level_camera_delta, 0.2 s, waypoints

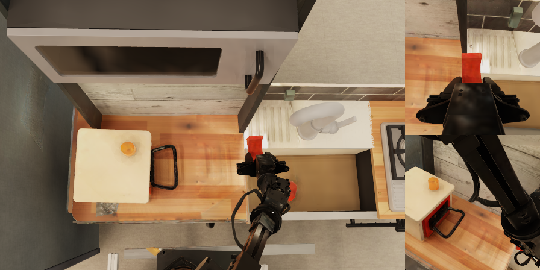R 156 762 110, 1 82 57, 100 -5 6, 31. Camera 997, 5 98 21, 100 -5 0

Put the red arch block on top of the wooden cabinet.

R443470480499499498469
